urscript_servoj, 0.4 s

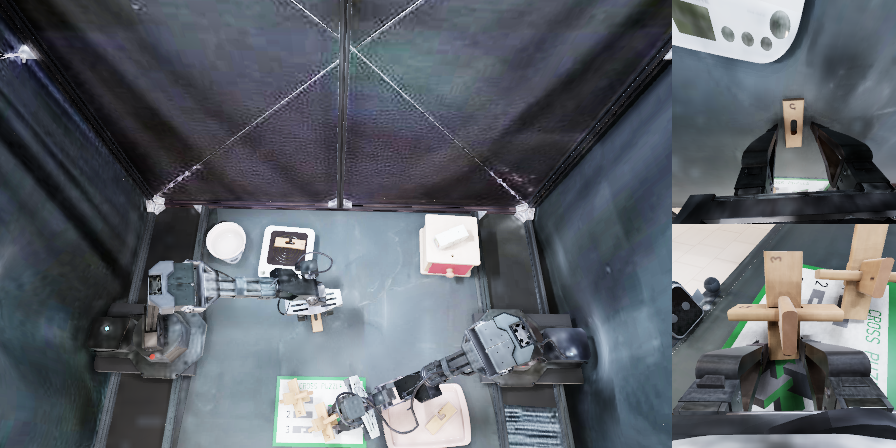R joints 21 25 35 0 -29 1, -191 7 17, -32 78 -54, 93 36 -2, 27. L joints 13 22 15 -1 51 -89, 80 65 15, 0 -3 -100, 20 -98 3, 49. Camera -222 7 1257, 43 0 -90, 2 -100 1
servoj([0.3643, 0.4382, 0.6160, 0.0037, -0.5068, 0.0181]) # right
rq_move(150) # right
servoj([0.2281, 0.3841, 0.2588, -0.0110, 0.8931, -1.5600]) # left
rq_move(63) # left

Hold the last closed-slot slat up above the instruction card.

servoj([0.3603, 0.4595, 0.5901, 0.0004, -0.5166, 0.0204]) # right
rq_move(255) # right
servoj([0.2241, 0.3983, 0.2767, -0.0115, 0.8738, -1.5595]) # left
rq_move(60) # left
